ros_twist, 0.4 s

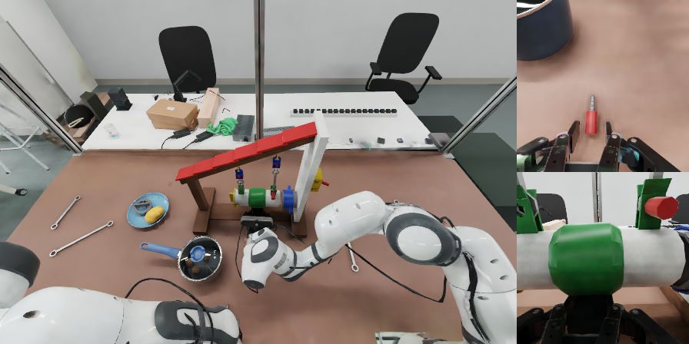R 522 9 92, 95 -3 -30, -4 -100 -3, 41. L 97 121 23, 47 -2 -88, -6 -100 -1, 36. Camera 69 1 930, 63 0 -78, 0 -100 0

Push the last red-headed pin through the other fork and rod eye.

right_twist: {linear: {x: 0.000, y: 0.000, z: 0.000}, angular: {x: 0.00, y: 0.00, z: 0.00}}
right_gripper: {position: 0.001}
left_twist: {linear: {x: -0.002, y: -0.001, z: 0.001}, angular: {x: 0.00, y: 0.00, z: 0.00}}
left_gripper: {position: 0.036}
